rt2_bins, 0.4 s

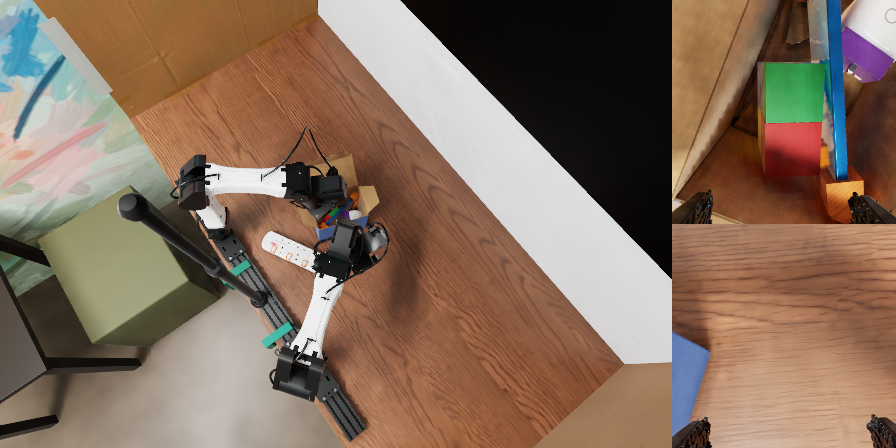R 317 -91 194, 63 -2 -78, -6 -100 -3, 58. L 288 96 172, 25 1 -97, 6 -100 0, 48. Camera 56 -272 1349, 19 24 -95, 81 -59 1

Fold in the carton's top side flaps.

0 133 132 130 136 133 130 96 119 129 134 122 127 125 157
